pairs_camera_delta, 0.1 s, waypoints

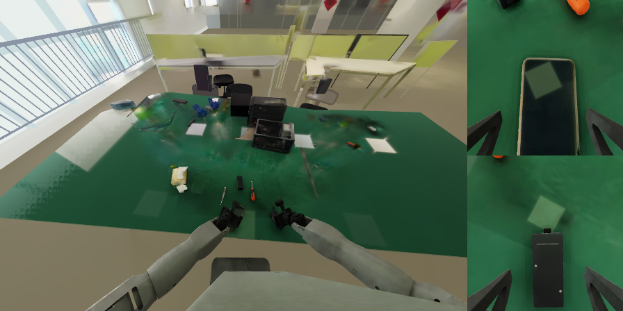R 283 381 822, -16 29 94, 92 -30 25, 76. L 1 381 855, 30 14 94, 85 41 -33, 89. Base. Camera 959, 0 -63 -78

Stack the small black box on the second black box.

R: position x=+10 y=+13 z=+16 rotation rx=+0.3 ry=+0.2 rz=+0.0 grip=+1 | L: position x=+0 y=+10 z=+5 rotation rx=+0.3 ry=-0.2 rz=+0.0 grip=+1 | base forward=+0 left=+0 turn_left=+0.0
